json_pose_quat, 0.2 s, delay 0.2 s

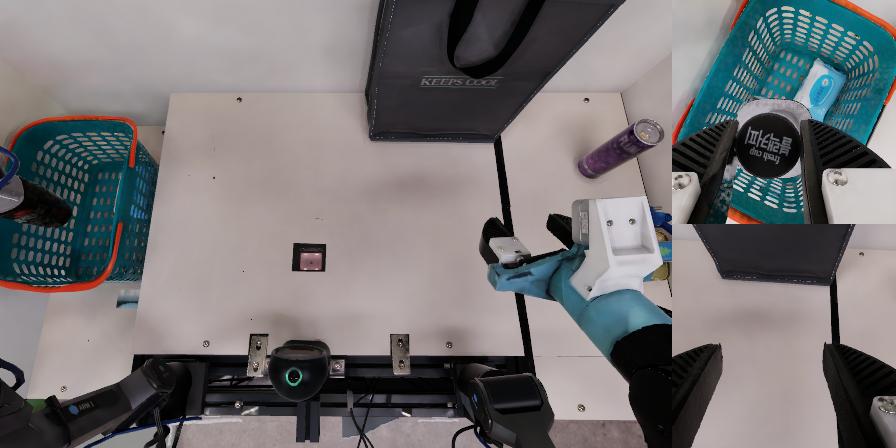R 230 -268 434, 72 5 -69, 7 -100 0, 67. L 313 534 364, 41 21 -89, 45 -90 -1, 38. Camera 112 -27 863, 27 1 -96, 0 -100 -1
{"right": {"position": [0.230, -0.268, 0.434], "rotation": [0.015, -0.919, -0.033, -0.393], "gripper": 0.067}, "left": {"position": [0.313, 0.534, 0.364], "rotation": [0.057, -0.945, -0.221, -0.232], "gripper": 0.038}}

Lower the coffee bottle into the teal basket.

{"right": {"gripper": 0.068}, "left": {"position": [0.310, 0.559, 0.299], "rotation": [0.050, -0.945, -0.232, -0.224], "gripper": 0.000}}
